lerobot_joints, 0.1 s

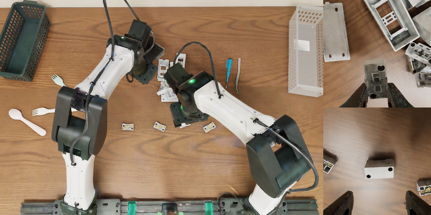R joints 35 107 75 -58 -2 21, 275 -54 68, -3 3 -100, 24 -97 -3, 53. L joints -20 124 98 -51 8 16, 432 77 67, 15 -20 -97, -59 -80 7, 21. Camera 26 34 899, 33 -1 -94, -1 -100 1
{"right_j1.pos": 35.4, "right_j2.pos": 107.1, "right_j3.pos": 75.2, "right_j4.pos": -58.1, "right_j5.pos": -2.3, "right_j6.pos": 20.7, "right_grip.pos": 58, "left_j1.pos": -20.1, "left_j2.pos": 124.3, "left_j3.pos": 97.8, "left_j4.pos": -51.4, "left_j5.pos": 8.1, "left_j6.pos": 16.4, "left_grip.pos": 22}

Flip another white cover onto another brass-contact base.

{"right_j1.pos": 32.5, "right_j2.pos": 99.3, "right_j3.pos": 71.5, "right_j4.pos": -52.6, "right_j5.pos": -8.7, "right_j6.pos": 27.2, "right_grip.pos": 59, "left_j1.pos": -18.1, "left_j2.pos": 112.6, "left_j3.pos": 85.4, "left_j4.pos": -40.4, "left_j5.pos": 16.9, "left_j6.pos": 12.6, "left_grip.pos": 15}
